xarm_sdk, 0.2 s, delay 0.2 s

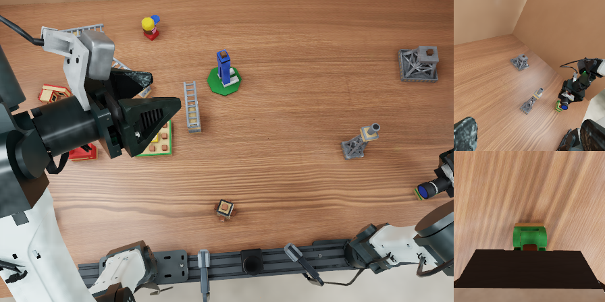R 146 -470 85, 0 -3 -100, -95 -31 1, 72. L 210 128 479, 44 -85 -29, -74 -53 42, 63. Camera -4 50 883, 31 -1 -95, -7 -100 -1
right.set_servo_cartesian([146.1, -470.3, 84.9, 179.6, -1.7, -72.1])
right.set_gripper_position(647)
left.set_servo_cartesian([210.4, 128.0, 479.0, 124.0, -59.3, -2.5])
left.set_gripper_position(568)

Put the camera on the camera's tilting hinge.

right.set_servo_cartesian([145.4, -469.9, 79.7, 181.1, -3.2, -71.3])
right.set_gripper_position(506)
left.set_servo_cartesian([211.3, 128.8, 477.1, 124.2, -59.0, -2.7])
left.set_gripper_position(570)
